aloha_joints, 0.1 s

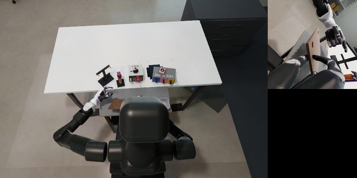R joints -15 -19 41 -23 -29 2 1, 320 57 125, 5 92 -40, 68 26 69, 4, tips 1 99 165, 0 128 174, -12 94 122, -29 102 125, -45 106 121. L joints -24 53 -44 -5 -64 -7 2, 433 184 151, 3 -99 16, 100 2 -7, 39, tips -3 101 159, -3 163 162, 11 110 106, 31 106 108, 49 108 108. Camera -92 20 1174, 46 0 -89, -2 -100 -1
[-0.422, 0.924, -0.770, -0.085, -1.111, -0.117, 0.034, 0.44, -0.003, 0.101, 0.159, -0.003, 0.163, 0.162, 0.011, 0.110, 0.106, 0.031, 0.106, 0.108, 0.049, 0.108, 0.108, -0.264, -0.338, 0.716, -0.393, -0.503, 0.037, 0.015, 0.04, 0.001, 0.099, 0.165, 0.000, 0.128, 0.174, -0.012, 0.094, 0.122, -0.029, 0.102, 0.125, -0.045, 0.106, 0.121]

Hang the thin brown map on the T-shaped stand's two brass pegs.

[-0.422, 0.924, -0.770, -0.085, -1.111, -0.117, 0.033, 0.40, -0.003, 0.101, 0.159, -0.003, 0.163, 0.162, 0.011, 0.110, 0.106, 0.031, 0.106, 0.108, 0.049, 0.108, 0.108, -0.315, -0.376, 0.615, -0.431, -0.235, 0.157, 0.153, 0.00, 0.001, 0.099, 0.165, 0.000, 0.129, 0.175, -0.012, 0.094, 0.122, -0.029, 0.102, 0.125, -0.045, 0.106, 0.121]
